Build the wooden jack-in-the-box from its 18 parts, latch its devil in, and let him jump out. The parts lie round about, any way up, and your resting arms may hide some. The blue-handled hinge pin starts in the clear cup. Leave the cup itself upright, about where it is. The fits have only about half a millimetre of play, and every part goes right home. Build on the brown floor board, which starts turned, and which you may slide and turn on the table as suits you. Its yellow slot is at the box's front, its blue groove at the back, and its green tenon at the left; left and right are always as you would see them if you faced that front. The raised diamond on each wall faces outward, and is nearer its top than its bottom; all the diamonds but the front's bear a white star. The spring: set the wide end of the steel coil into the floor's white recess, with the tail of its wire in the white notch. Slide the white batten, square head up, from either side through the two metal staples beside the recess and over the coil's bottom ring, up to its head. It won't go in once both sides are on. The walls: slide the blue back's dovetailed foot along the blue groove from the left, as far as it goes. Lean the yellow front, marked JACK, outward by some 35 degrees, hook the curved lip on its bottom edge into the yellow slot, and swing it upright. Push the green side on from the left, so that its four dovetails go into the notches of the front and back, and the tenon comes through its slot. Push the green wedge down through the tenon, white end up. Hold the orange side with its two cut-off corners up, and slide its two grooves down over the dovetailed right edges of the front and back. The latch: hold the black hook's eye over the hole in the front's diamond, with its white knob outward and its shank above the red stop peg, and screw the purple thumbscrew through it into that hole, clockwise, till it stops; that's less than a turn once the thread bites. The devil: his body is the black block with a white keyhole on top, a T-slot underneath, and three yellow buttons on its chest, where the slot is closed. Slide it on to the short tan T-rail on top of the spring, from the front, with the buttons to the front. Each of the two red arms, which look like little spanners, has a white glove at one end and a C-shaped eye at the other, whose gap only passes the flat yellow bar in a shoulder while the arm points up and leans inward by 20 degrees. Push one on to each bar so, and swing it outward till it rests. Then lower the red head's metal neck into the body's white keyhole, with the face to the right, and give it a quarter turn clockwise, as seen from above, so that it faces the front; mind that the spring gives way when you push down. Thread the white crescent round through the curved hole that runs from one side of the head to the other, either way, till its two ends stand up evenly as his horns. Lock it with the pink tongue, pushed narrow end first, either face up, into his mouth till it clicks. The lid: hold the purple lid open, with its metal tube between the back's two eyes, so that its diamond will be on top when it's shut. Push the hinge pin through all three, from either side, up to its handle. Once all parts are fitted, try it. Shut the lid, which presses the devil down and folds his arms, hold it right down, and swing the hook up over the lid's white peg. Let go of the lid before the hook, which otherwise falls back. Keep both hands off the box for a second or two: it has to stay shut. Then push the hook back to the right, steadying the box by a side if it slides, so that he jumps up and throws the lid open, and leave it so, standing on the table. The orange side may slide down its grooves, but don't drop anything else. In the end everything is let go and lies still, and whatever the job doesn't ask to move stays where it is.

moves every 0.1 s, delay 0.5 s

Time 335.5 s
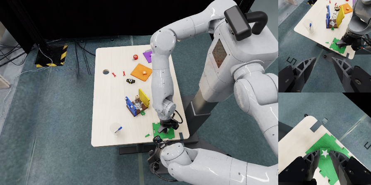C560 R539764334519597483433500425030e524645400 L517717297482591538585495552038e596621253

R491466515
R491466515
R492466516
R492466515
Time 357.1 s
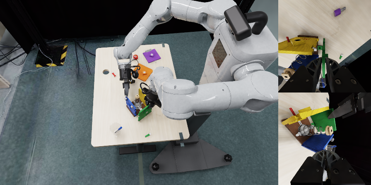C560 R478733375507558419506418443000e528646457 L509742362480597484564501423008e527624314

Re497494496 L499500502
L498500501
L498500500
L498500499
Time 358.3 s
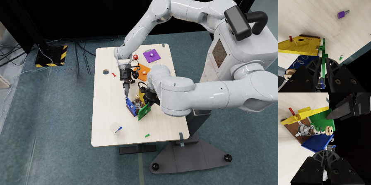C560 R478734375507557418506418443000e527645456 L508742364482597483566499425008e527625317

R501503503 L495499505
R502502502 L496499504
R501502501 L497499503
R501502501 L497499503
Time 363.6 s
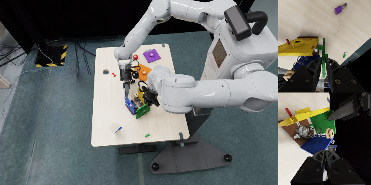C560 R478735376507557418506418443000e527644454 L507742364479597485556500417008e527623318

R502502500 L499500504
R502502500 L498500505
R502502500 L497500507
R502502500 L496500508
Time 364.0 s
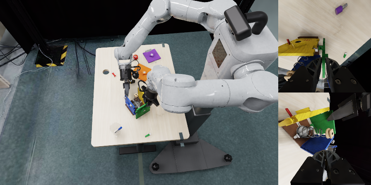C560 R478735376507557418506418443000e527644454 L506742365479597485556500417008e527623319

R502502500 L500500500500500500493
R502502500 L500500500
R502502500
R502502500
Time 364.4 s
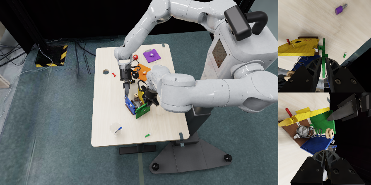C560 R478735376507557418506418443000e527644454 L506742365479597485556499417008e527623319

R502502500
R502502500
R502502500
R502502500
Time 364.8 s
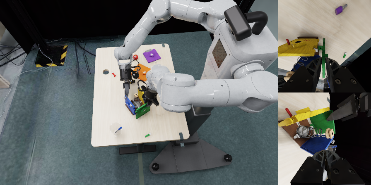C560 R478735376507557418506418443000e527644454 L506742365480597484556498417008e527623319

R502502500
R502502500
R502502500
R502502500 L500500500
R502502500 L501499500
R502502500 L501499500501500501493
R502502500
R502502500
R502502500 L501499501
R502502500
R502502500 L500499501
R502502500 L501500500
R502502500
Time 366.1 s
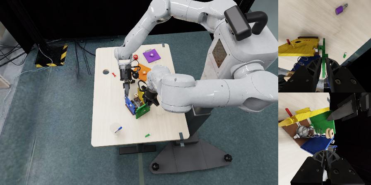C560 R478735376507557418506418443000e527644454 L506742365479597485556499417008e527623319

R502502500
R502502500 L501500500
R502502500
R502502500 L501500500
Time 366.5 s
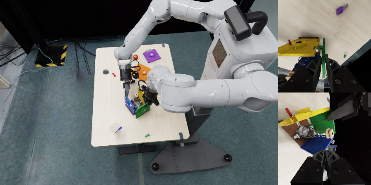C560 R478735376507557418506418443000e527644454 L506742366479597485556500417008e527623319

R502502500 L500500500
R502502500
R502502500 L500500501
R502502500
R502502500
R502502500
R502502500
R502502500
R502502500
R502502500
R502502500
R502502500
R502502500
R502502500
R502502500
R502502500
R501502501 L499500501
R501502502 L497500503
R501502502 L498500503
R500502502 L498500503
R500502502 L498500503
R500502502 L497500503
R500502502 L498500503
R500502502 L498500503
R500502502e498496496 L497500504
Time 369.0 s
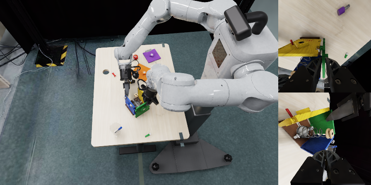C560 R478735376507557418506418443000e527644454 L506742367479597485556500417008e527623320

R500502502e497496496 L498500503
R499502502 L498500503
R499502502 L497500503
R500502501 L497500504
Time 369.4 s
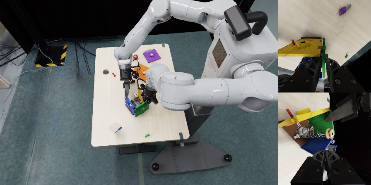C560 R478735376507557418506418443000e527644454 L505742368479597485556500417008e527624321

R500500500 L500500500
L500500500500500500493
hold
hold
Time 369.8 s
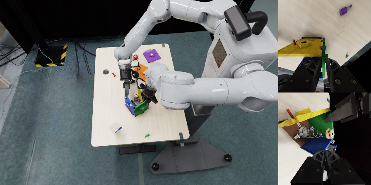C560 R478735376507557418506418443000e526643453 L504742368479597485557499418008e527624322

hold
hold
hold
hold
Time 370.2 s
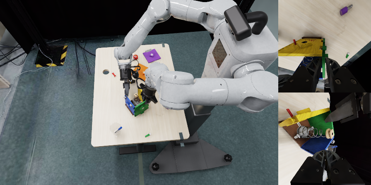C560 R478735376507557418506418443000e526643453 L504742369479597485557499418008e527624322

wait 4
L499500501501501500493
L499500501
L498500502
L498500503
L497500504501501501493
L497500504
L498500503
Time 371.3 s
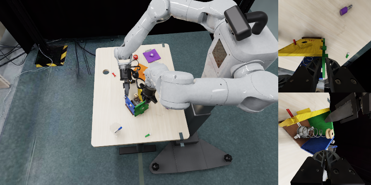C560 R478735376507558419506418443000e526643453 L504742369480597485557499418008e527624322

L497499504
L497499505
L497500504
L497500504
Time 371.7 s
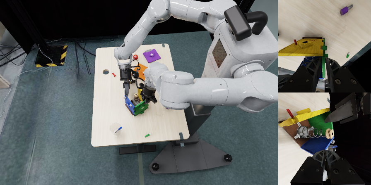C560 R478735376507558419506418443000e526643453 L504742369479597485556499417008e527624322

L497499504
L500500500500500500493
hold
hold
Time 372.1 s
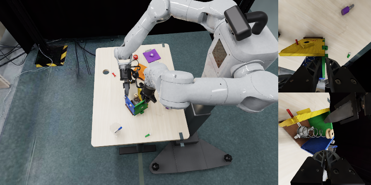C560 R478735376507558419506418443000e526643453 L503742370479597485556499417008e527624323

hold
L499500501
L499500502501501501493
L498499503
L497499504
L497499504
L498499504
L498499503
L498499503
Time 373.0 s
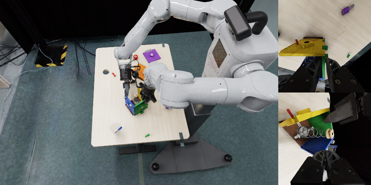C560 R478735376507558419506418443000e526643453 L503742370479597485556499417008e527624323

L498499503
L498499503
L498499503
L498499503
L498499503
L498499503
L498499503
L498499503
L498499503
L499500502
L500500500500500500493
L500500500500500500514
L500500501500500500508
L500500500500500500505
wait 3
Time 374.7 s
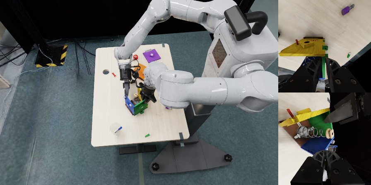C560 R478735377507558419506418443000e526643453 L503742370479597485556499417009e527624323

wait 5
R500497501
R500494503
R499487506500501498500
R497482506500503496500
R496481504502506492500 L502491502
R498484503504508488500 L503483503
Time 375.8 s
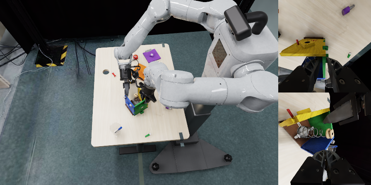C560 R478735377507558419506418443000e526642454 L503742370479597485556499417016e527624323

R499488503505510487500 L502478505
R499491503505510486500 L503478505
R500494504505510486500e496484492 L502484496502500501500
R498495504506510487500e495484490 L501491487504499502500
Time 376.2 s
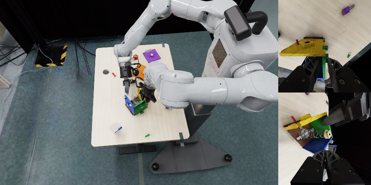C560 R478732379508559420499420440000e527639456 L503742370479597485556499417016e527624323

R500497505507510487500 L500494475508498503484
R499496503506510487500 L501494468510497503484
R499496500503506493500 L501496475506498501500
R498496501504506493500 L500497482509498502500
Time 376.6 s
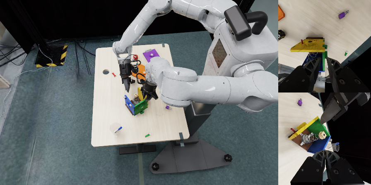C560 R479729382510564424474428436000e526634456 L505734371479597485556499417016e528619321

R499497503506510489500 L496497483515496504500
R498496503507512488500 L497499480517494504500
R498496504506512488500e501496500 L497500484518495503500
R499497504506512488500e501499503 L498501486518495502500
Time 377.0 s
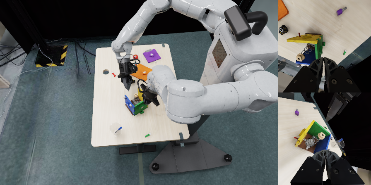C560 R479729384512569429452441435000e525629453 L505732362476597495558510419000e531616305

R497496502506513488500 L496501485518495503500
R497496502507513489500 L497501486518495502500
R497496502507513490500 L497501485518495501500
R499507502506511490500 L495506489517496502500
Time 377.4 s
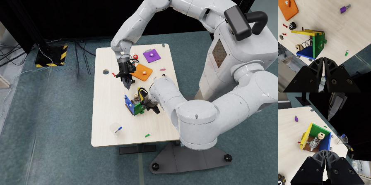C560 R480729387514574434434457438000e524625450 L503731355471595514561530427000e538617288

R498517501505510491500 L494511490516495502500
R498528500504508494500 L497521498511496500500
R499533498503506496500 L498528504507498500500
R499534496502505496500 L499529510506499500500
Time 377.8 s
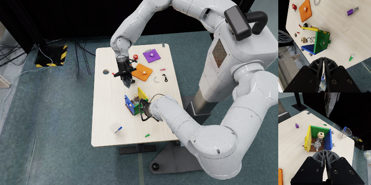C560 R480729390516578439417477449000e524625450 L501730350466586537563550441000e549623272

R499534496501505497500 L498532510505499500500
R498535496501505498500 L498534513504499500500
R499534496501504497500 L499534514503499499500e483524519
R499521495501503498500 L500522509e488515513
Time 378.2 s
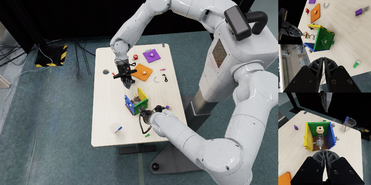C560 R480738392517581444409491459000e523630447 L499735349462577552565562456000e555630266

R499517493 L498519507501500500500
R497515492500502500500 L496519508502500501500
R499515492 L498518510
R499512492499502499500e504517496 L498515507501500500500
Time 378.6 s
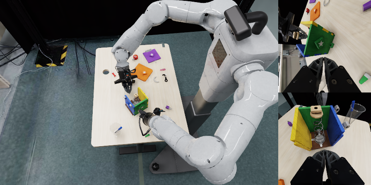C560 R481752392518582445407497464000e522641442 L498748354461573557565565461000e550639271

R498506494 L497508505
R498504492 L497506504
R498504493 L496505505
R499504491 L497506505
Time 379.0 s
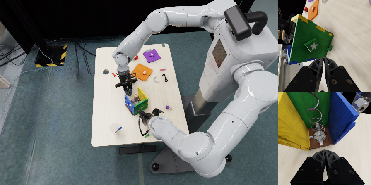C560 R481760391519583447406499466000e522649438 L498756357461571558565566463000e546646276

R498503492 L497505504
R497502492 L497504504
R497501493 L497503504
R498500493 L497502504
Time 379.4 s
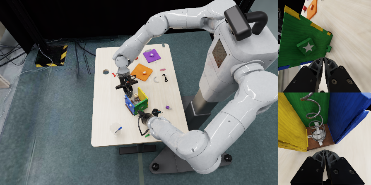C560 R482764391519582446406500467000e523653437 L497760359461571559565566463000e545649279

R498501492 L497502504
R497501492 L497502504
R497499493 L498501502
R497498495 L499500501
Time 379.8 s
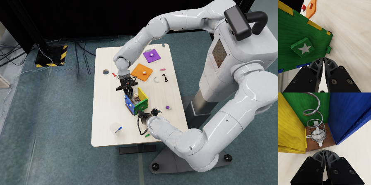C560 R482766389519582447406500467000e524655435 L497762360461571559565566463000e544651280

R497497495
R497497495
R497497495
R496497495
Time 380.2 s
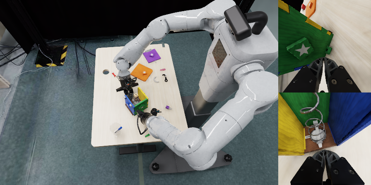C560 R482767388519582447406500467000e524657435 L496763361461571559565566463000e543652281

R496497495
R497498497
R498498497
R498498497
R498498497
R497498498
R497498498
